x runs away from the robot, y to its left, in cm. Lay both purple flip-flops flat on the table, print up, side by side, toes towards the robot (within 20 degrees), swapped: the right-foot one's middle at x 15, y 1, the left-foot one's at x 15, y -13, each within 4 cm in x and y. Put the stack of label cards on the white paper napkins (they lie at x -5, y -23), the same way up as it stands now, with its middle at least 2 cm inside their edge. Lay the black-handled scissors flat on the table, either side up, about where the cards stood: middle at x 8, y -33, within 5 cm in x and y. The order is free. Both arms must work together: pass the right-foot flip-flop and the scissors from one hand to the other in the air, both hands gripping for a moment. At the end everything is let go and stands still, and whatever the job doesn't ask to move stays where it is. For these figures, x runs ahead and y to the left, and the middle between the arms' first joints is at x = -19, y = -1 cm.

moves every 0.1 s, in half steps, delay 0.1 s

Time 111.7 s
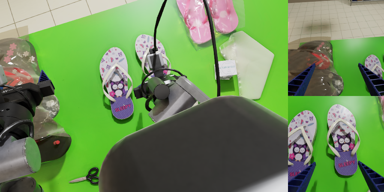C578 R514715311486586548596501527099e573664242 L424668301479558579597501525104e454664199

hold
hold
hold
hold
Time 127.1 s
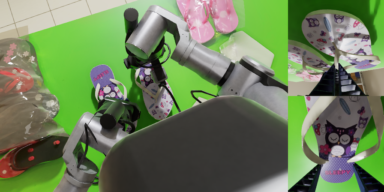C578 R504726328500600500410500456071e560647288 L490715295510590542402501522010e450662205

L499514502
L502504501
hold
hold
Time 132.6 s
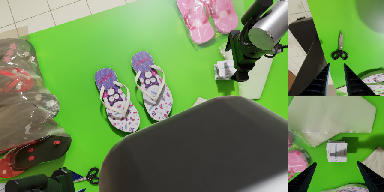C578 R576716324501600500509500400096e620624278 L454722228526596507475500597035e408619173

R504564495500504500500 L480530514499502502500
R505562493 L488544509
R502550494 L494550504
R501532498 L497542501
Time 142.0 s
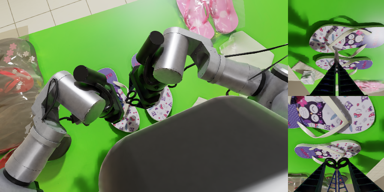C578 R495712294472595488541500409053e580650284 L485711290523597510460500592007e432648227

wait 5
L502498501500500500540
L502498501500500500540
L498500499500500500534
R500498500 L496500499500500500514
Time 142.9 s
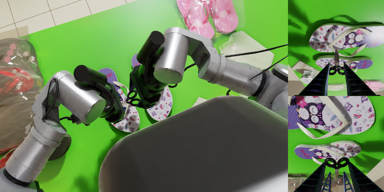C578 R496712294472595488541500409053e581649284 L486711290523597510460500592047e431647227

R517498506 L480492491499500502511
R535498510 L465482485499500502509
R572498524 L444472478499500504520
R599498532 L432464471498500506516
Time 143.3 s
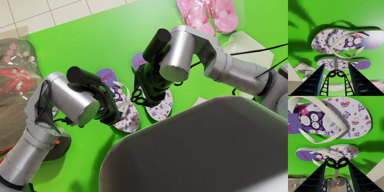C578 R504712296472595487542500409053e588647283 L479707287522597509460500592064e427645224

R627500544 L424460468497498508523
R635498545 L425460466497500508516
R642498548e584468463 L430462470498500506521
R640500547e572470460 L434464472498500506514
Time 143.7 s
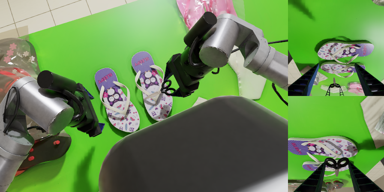C578 R531712305472595487542501409053e606640279 L464699281518598507460500592093e418640219

R642514548 L456476480499500504510
R643524550 L476488489e474468490
R634542542 L491496495e479472499
R620556539 L494498500
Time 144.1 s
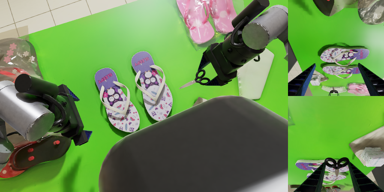C578 R560717314472595488542501409053e615636273 L458696278516598507460500592102e413635216

R582562526
R553560517e480524497
R519554507e475528499
R505546504 Le490484503
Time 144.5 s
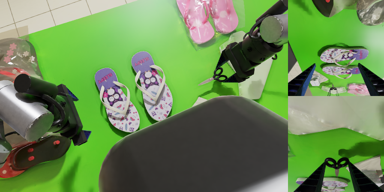C578 R572729318472595488541500409053e614637273 L458696278516598507460500592102e412633216

R497532503 Le488482504
R496522499
R497512501
R498508499
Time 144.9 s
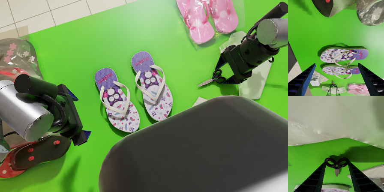C578 R572734318472595488541500409053e612640273 L458696278516598507460500592102e411632216

R498504499500500500528
R496502499499500502528
R496500501499500502524
R496500501500500500506
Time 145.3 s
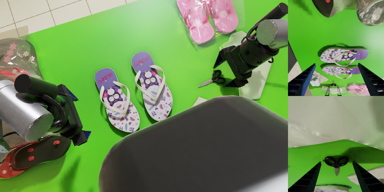C578 R572734318472595487541500409079e611640273 L458696278516598507460500592102e411632216

hold
hold
hold
hold
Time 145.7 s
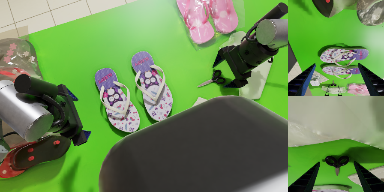C578 R572734318472595488541500409080e612639273 L458696278516598507460500592102e411632216

hold
R500486500
R500470500
R509432505502500501506
R512402507502500501506
R519390513503500499515
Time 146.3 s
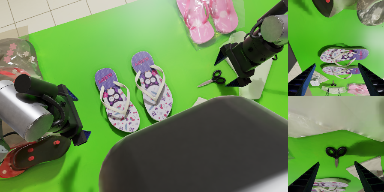C578 R573722318472595487540500408085e616635273 L458696278516598507460500592102e411632216

R521390512502500501513
R519420511502500501513
R516450508501498498507e511484500
R508478503e503498499
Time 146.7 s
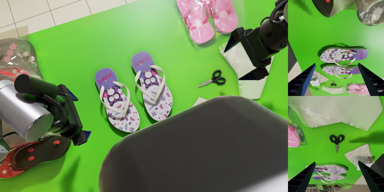C578 R576706320472595487541500409103e622627272 L458696278516598507460500592102e411632216

R502492505
hold
hold
hold
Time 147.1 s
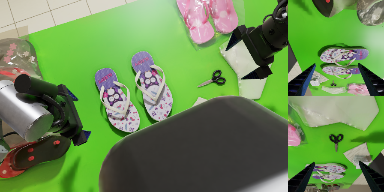C578 R577705320472595487541500409103e622627273 L458696278516598507460500592102e411632216

hold
hold
hold
hold
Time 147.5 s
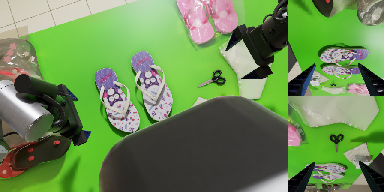C578 R577704320472595488541500409103e622627272 L458696278516598507460500592102e411632216

hold
hold
hold
hold
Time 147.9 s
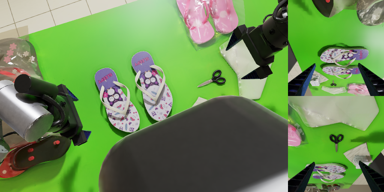C578 R577704320472595488541500409103e622627272 L458696278516598507460500592102e411632216

hold
hold
hold
hold
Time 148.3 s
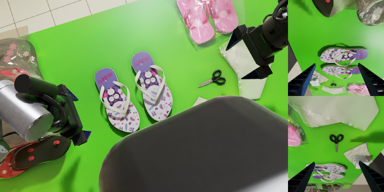C578 R577704320472595488541500409103e622627272 L458696278516598507460500592102e411632216

done
